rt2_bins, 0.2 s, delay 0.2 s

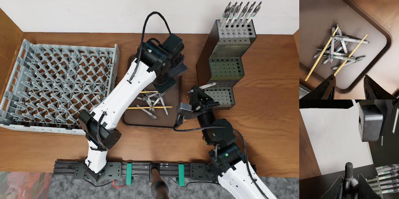R 282 -135 295, 96 27 -2, 10 -27 96, 14. L 317 -22 251, 10 -16 -98, -82 -57 1, 30. Camera 24 19 906, 34 1 -94, 2 -100 -1

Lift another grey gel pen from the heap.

0 145 103 152 160 142 123 255 125 128 118 126 125 155 173
